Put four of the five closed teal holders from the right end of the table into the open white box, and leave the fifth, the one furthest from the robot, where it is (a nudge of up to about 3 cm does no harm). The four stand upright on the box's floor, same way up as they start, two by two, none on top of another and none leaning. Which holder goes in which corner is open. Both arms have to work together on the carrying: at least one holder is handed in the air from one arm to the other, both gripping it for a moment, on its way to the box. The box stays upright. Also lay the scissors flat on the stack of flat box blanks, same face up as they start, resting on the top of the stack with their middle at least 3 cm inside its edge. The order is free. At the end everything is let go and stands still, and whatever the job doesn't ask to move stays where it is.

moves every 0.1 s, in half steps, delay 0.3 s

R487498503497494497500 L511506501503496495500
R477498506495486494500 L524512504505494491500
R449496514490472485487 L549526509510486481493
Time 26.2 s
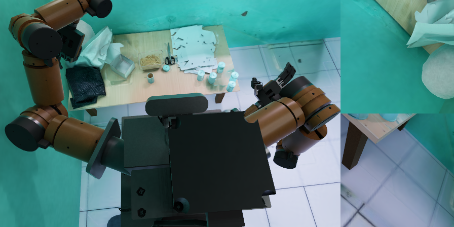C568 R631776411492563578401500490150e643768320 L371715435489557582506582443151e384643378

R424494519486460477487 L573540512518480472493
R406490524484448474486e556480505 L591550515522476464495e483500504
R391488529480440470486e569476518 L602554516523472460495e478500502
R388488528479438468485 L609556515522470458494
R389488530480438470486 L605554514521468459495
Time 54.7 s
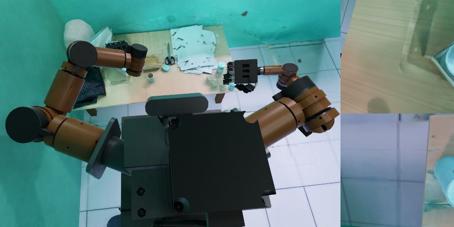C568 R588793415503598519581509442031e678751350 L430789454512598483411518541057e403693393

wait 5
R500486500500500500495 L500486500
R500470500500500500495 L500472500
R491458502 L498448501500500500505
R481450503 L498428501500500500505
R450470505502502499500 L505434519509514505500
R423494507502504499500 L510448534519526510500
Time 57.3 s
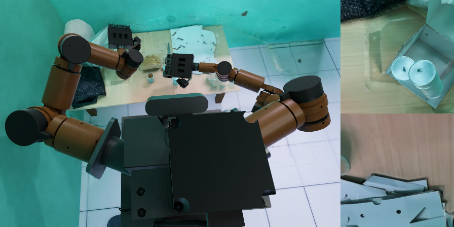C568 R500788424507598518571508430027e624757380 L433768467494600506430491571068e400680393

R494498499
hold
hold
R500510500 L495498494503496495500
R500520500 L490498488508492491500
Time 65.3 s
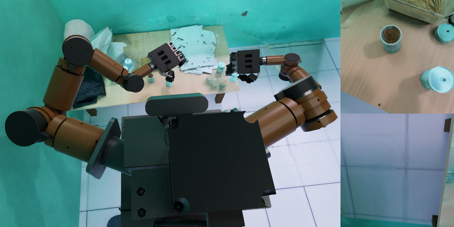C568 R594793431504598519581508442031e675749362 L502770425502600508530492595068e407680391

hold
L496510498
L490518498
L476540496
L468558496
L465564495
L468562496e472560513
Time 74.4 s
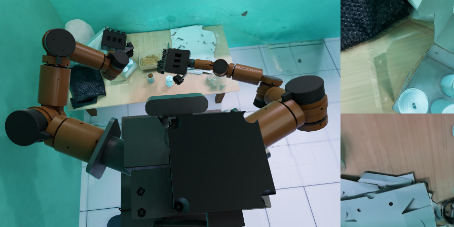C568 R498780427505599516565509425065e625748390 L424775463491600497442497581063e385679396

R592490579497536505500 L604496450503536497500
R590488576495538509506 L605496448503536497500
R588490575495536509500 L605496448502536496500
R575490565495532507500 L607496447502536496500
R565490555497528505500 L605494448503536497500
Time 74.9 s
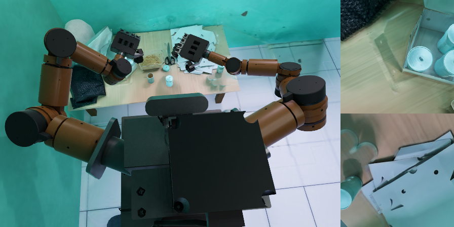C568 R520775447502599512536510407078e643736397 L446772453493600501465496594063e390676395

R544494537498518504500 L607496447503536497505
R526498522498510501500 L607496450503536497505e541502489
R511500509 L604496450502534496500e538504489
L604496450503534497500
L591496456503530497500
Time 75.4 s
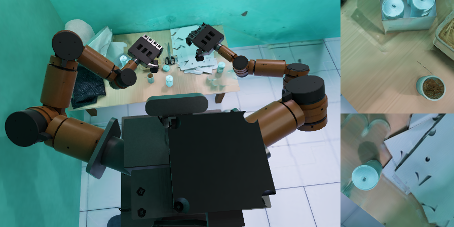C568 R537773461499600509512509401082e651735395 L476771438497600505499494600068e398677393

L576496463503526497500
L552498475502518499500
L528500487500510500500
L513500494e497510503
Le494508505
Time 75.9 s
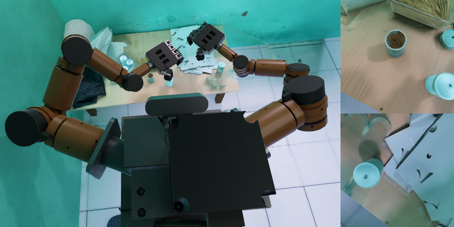C568 R538773462499600508511508401082e651735395 L500770427502600508527492596068e406679391

hold
hold
hold
L494508499
L490518498
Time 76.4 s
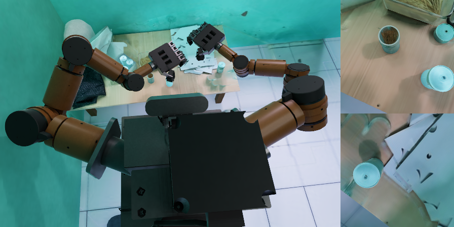C568 R538773462499600508511508401082e651735395 L503770425502600508530492595068e406681391

L477540498
L467558499
L466564497
L469564497
L482556497499498498500e482558507
L493546498e487552503
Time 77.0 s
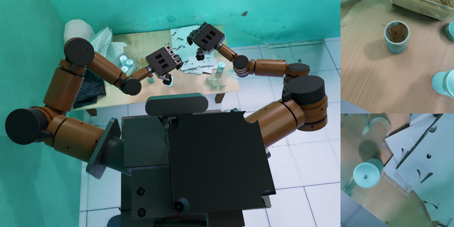C568 R538773462499600508511508401082e651735395 L498779425502600508530491595068e404688393

L496536498
L497528500
L500514503500500500481
L502502506500500500481
L502500506500500500482
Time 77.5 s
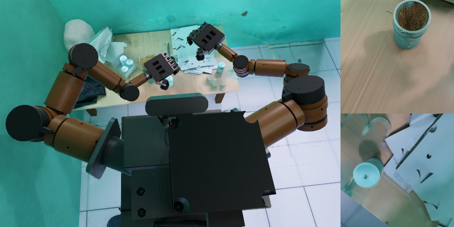C568 R538773462499600508511508401082e651735395 L494791425503600508529491595068e401700394

L501500504500500500483
hold
hold
hold
hold
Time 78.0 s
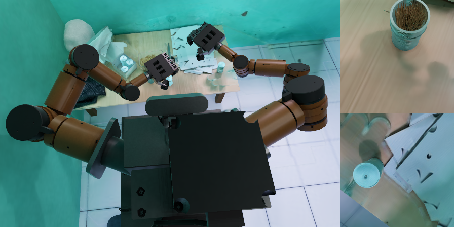C568 R538773462499600508511508401082e651735395 L494792426503600508529492595032e401701394

hold
R488500502500500503500 L500488500500500500495
R477502504 L500476500500500500495
R450506505500498503500 L494454505500498500500
R427508509499498506500 L489436509500494500500
R404508510499500508500 L466438528502482499500
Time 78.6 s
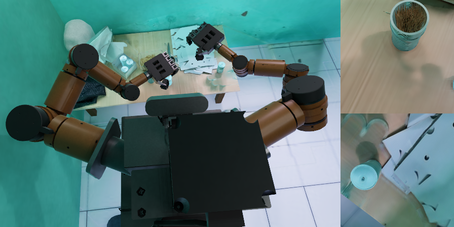C568 R536773462498600508511508401082e648736396 L494791426503600508530492595028e401699394

R390510511499500508500 L442448543502470499500
R384512511499498508500 L427452550500462500500
R382512512501498510500 L418450558500456500500
R400508511501498507500 L414456562500454500500
R416506508501498504500e409494485 L414464562500454500500e508460491
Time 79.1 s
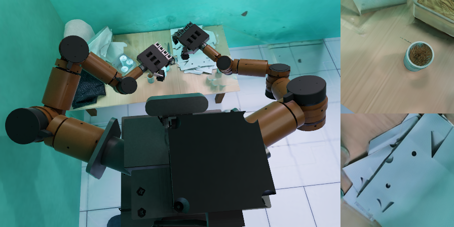C568 R513776465491599507511508401082e628739397 L484777433501600509512491599027e398687395

R443504506e435498484 L409474566500452500500e515466490
R467504501500500503500 L409480566501452502500
R484502503 L406492565500452500500
L406502565499452498500
L420508557500458500500e512512498
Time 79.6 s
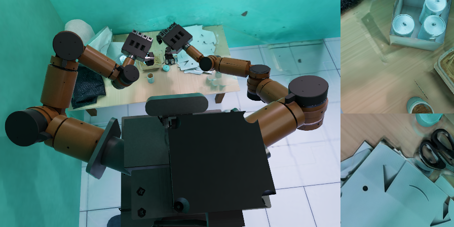C568 R491778468485599507511508401082e606738395 L459767451497600508467491594027e398679394

L430510548500464500500e516514497
L453506531500476500500
L471504519500486500500
L488502507500494500500
Re499508493
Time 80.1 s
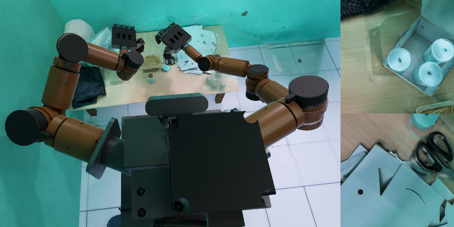C568 R489778468485599507511509401082e604737395 L438768466494600507434491574027e398682394

Re499508493
hold
hold
hold
R507508499501498494500 L491502492
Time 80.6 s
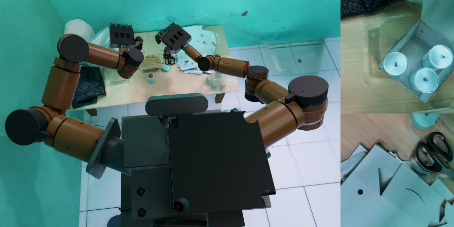C568 R489778468485599507511509401082e604738394 L435768468494600506430491571027e398683394

R514514498502496490500 L482504484498500501500
R530530498502490480505 L458506465496500501500
R544548497504484471505 L438510448493498501500
R550552500506484469500 L437510446493498501500
R550556500504484468500 L441508448494500499500
R531550500503490479500 L462522467e492492499
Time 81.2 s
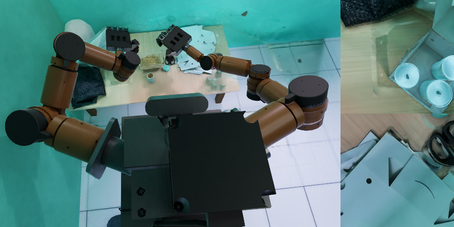C568 R494784467497600508519508402086e607737396 L428769461494600504430493571027e395681394

R515544503504496492500e492500496 L483534486497500500500e510510499
R507542502 L492544494
R501538502 L497552497
R500524500 L497548500
R501512502 L496542501
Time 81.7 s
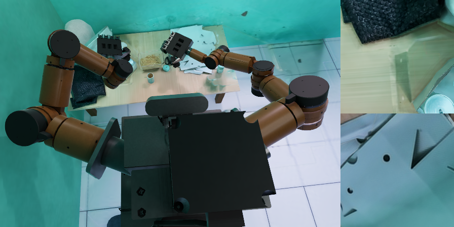C568 R502798467514598511529507405087e610735398 L418776452494600500430496571027e391680395

R500508503500500500495 L494532502
R500506503502500499495 L494522502
R498504504502500499494 L496510501500500500525
R498504504500500500495 L499504498500500500525
R501502504500500500492 L500500500500500500513
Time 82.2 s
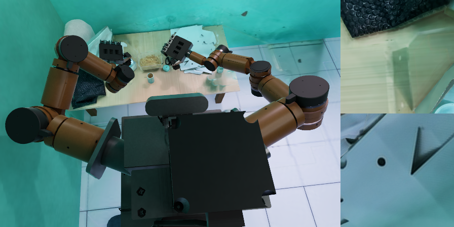C568 R503803467514598512529507405082e607735398 L417786453494600500430496571027e393689396

R501502504500500500493 L500500500500500500505
R500500500
R500500500500500500500
hold
hold
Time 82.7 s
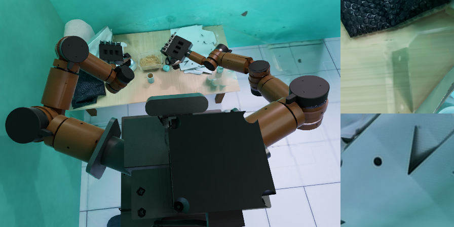C568 R502803468514598512529507405070e605734398 L417787453494600500430496571058e392690396

R502494493
R502494493
R499498496
hold
hold
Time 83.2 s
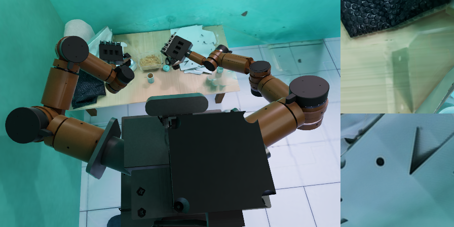C568 R502803467514598511529507405070e606735398 L417787453494600500430496571058e392690396

hold
R500500503502500499490 L500488500
R502500506500500497490 L500478500
L501458502
L500442500
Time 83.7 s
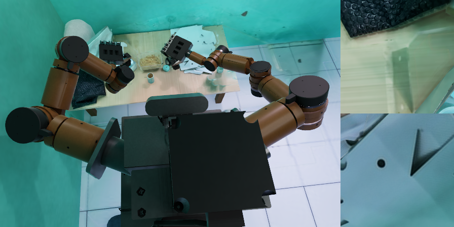C568 R502802467514598511529507405065e607735397 L417787453494600500430496571058e392689396

L506440508502504499506
L513446513502508499506
L533462527504520499500
L554478543507532499500
L554484546507534499505
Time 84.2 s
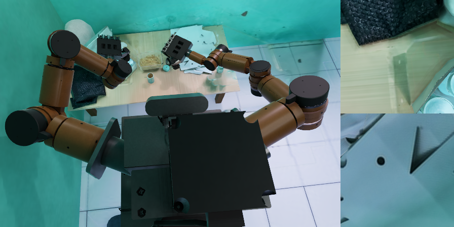C568 R502802468515598511529506405060e606734398 L418774453494600500432496573063e390679395

L554484546507534499505
Re501510494 L537488532506522501500
Re502510493 L519494520503512500500
L511498509500506500500
hold
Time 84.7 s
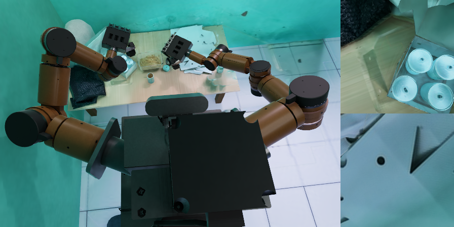C568 R503802468515598511529506405060e606734398 L432769464496600507455492589068e386675395

hold
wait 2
R500486497
R502474493
R505464496
R507458499
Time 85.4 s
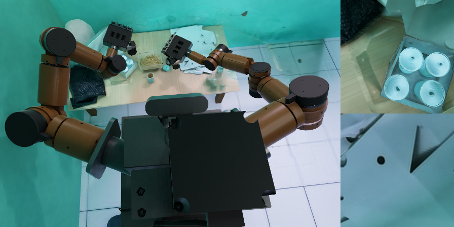C568 R503802468515598511529507405060e607736397 L434768466496600508458491591068e385674395

R507464499
R507472499
R504486499
hold
hold
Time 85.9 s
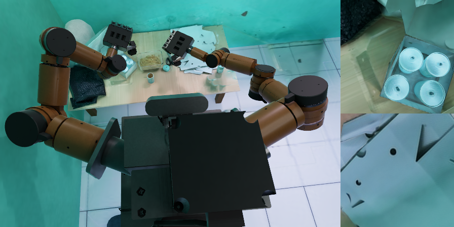C568 R504793467515598512530507405060e612739396 L434768466496600508458491591068e385674395

hold
R492494499501500502500
R482488497501500504500
R461476494499498508513
R445464494499498511513
R439458496500498513513
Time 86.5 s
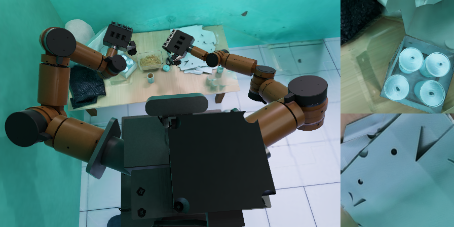C568 R503791467514598511529507405060e612739396 L434768466496600508458491591068e385674395

R437458493499498514509
R458470496501498507506
R476484496501498504500
R489492499
hold
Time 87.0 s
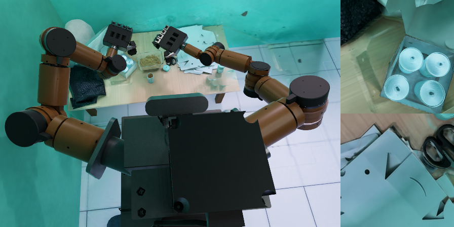C568 R489781465502600510530508405084e604734397 L434768466496600508458491591068e385674395

Re498508494
Re498508494
hold
hold
hold
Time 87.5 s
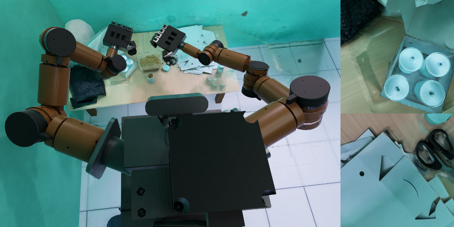C568 R487780465501599510530510405086e602733397 L434768466496600508458491591068e385674395

R508506501500500497500
R517512502502498496500
R538528505501494492500
R559542508503492487500
R564546511506492485500
R563550510504492483500
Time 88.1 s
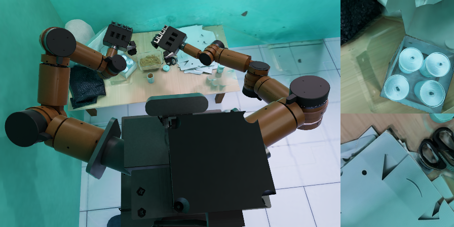C568 R490782465503599510532509406086e604733398 L434768466496600508458491591068e385674395

R542548509504494489500
R519544505
R507540502
R500538500
R497526500
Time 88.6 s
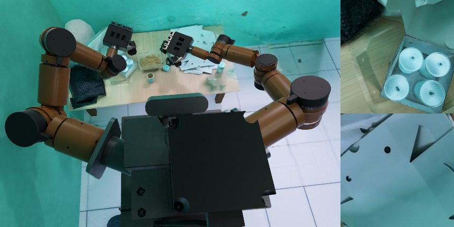C568 R503795466512598513539507408086e612729402 L434768466496600508458491591068e385674395

R496516498
R500500500
R500500500
R500506503
hold
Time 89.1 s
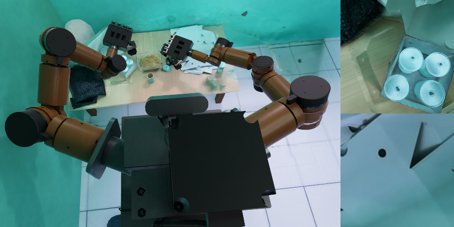C568 R503801466513598513539507408086e608730401 L434768466496600508458491591068e385674395

hold
hold
R496500501
R493500504
R495502504
R498506501
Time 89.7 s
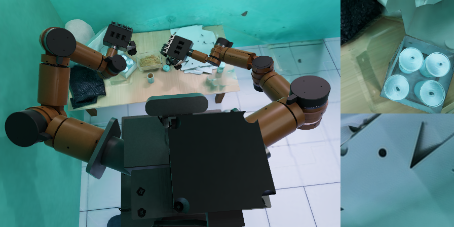C568 R503801466513598513539507408086e608730401 L434768466496600508458491591068e385674395

R500506500498500501494
R500506500498500501494
R503504503
R503504503
R501504502500500500489
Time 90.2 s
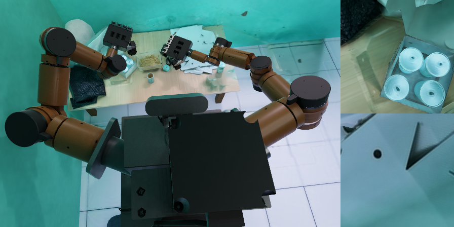C568 R502802467512598513539507408080e606730400 L434768466496600508458491591068e385674395

R500502503500500500489
R500502503500500500489
R501500502502500499492
hold
hold
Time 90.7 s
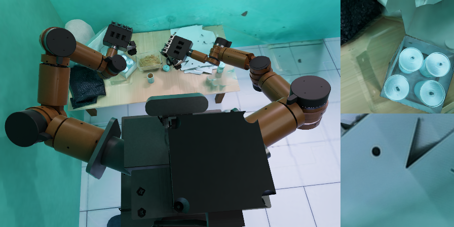C568 R502803468512598512539507408067e605730400 L434768466496600508458491591068e385674395

hold
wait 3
R500492500
R500482500
R500470500
R500462500
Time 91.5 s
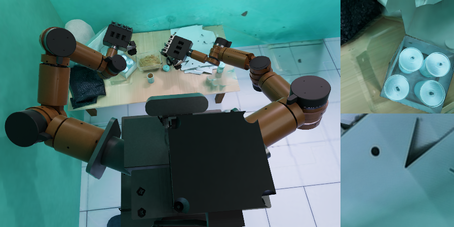C568 R502803468513598513539507408062e606730400 L434768466496600508458491591068e385674395

R504456502
R510452502
R534470503
R555490504
R582502507
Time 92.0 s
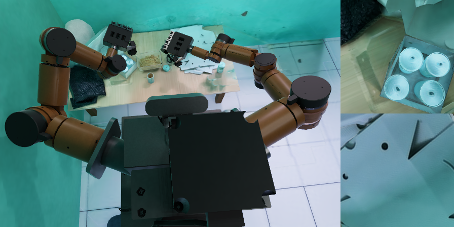C568 R503794468513598513539507408062e612727403 L434768466496600508458491591068e385674395

R601508509
R597508510
R584506510
R555504506e546502493
R534504506e526508491
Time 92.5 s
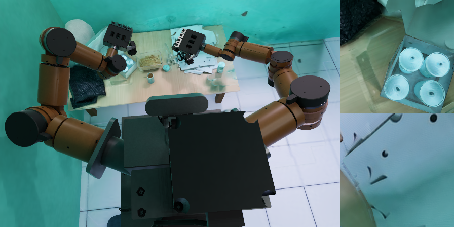C568 R522792469512598513539507408062e630726405 L434768466496600508458491591068e385674395

R514500501
hold
hold
hold
hold
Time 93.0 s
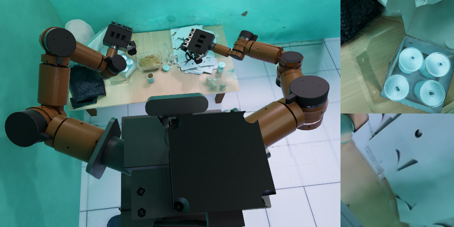C568 R533793470513598513539507408062e640726404 L434768466496600508458491591068e385674395

R501514502
R501526502
R500528500
R500524500499500498500
R500510500499500498514
R500500500500500500514
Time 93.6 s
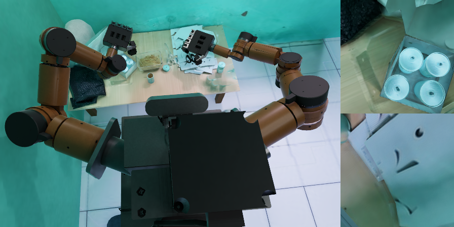C568 R533796470513598513539507408061e639727404 L434768466496600508458491591068e385674395

R500500500
R500514500
R500512500
R503504500
R503512497
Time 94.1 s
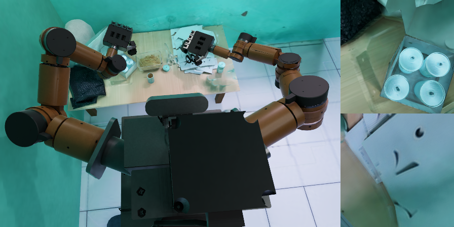C568 R533798470512598513539507408075e638727404 L434768466496600508458491591068e385674395

R502508496
R500504497
hold
hold
hold
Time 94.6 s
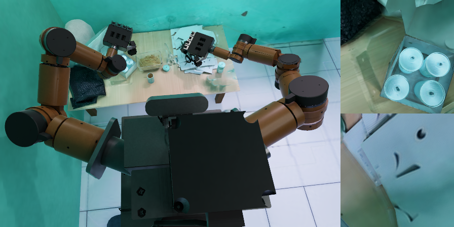C568 R533799470512598513539507408075e638728403 L434768466496600508458491591068e385674395

R500496500499500498500
R500492500
R498490501500500497510
R498488501499500498510
R498478501
R500470503
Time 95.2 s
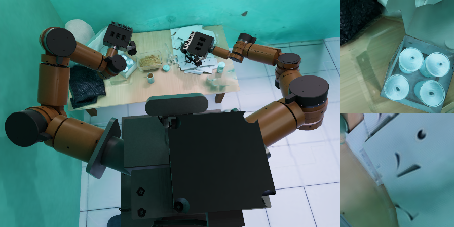C568 R533798470514598512539506408079e639727404 L434768466496600508458491591068e385674395

R486444499499500506500
R473424496498500510500
R450426493494498515500
R429432489491498520500
R444454492493498516500
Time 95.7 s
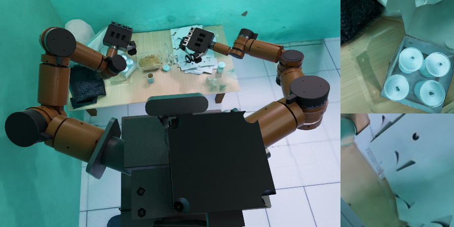C568 R531788469511599511539506408085e640724405 L434768466496600508458491591068e385674395

R466472494496498511500e486510499
R485488497e493514495
R494496499
hold
hold
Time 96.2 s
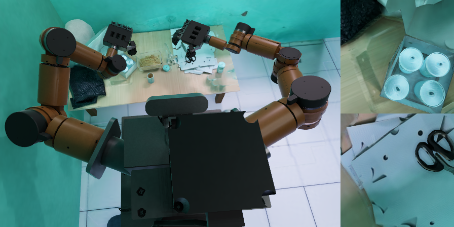C568 R519775467498600505539506408085e636722407 L434768466496600508458491591068e385674395

hold
hold
hold
hold
hold
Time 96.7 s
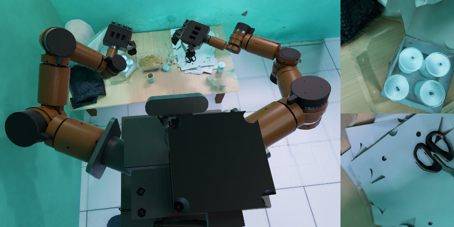C568 R518775467498600505539506408085e636722406 L434768466496600508458491591068e385674395

hold
hold
hold
hold
hold
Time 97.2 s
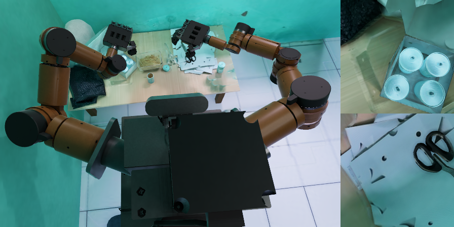C568 R518775467498600505539506408085e636722406 L434768466496600508458491591068e385674395

hold
hold
hold
hold
hold
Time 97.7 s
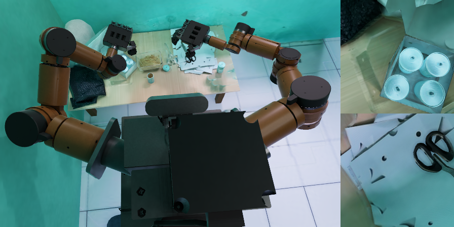C568 R518775467498600505539506408085e636722406 L434768466496600508458491591068e385674395

done
